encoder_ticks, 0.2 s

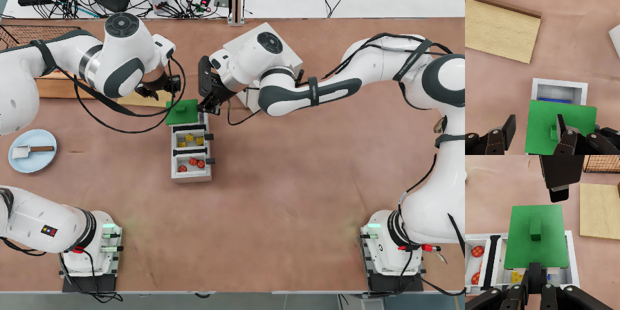R joints -6 67 77 -99 -63 141 -9, 392 129 205, -4 58 -82, 100 7 0, 17. L joints -22 -12 -15 -139 2 135 -47, 412 249 250, 15 -3 -99, 17 -98 5, 54. Camera -90 27 1044, 34 0 -94, 0 -100 0
1979,2809,2924,917,1332,3648,1948,17,1800,1915,1882,466,2069,3586,1513,54

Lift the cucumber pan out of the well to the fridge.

1963,2792,2932,906,1336,3641,1965,0,1827,1863,1917,432,2038,3563,1505,54
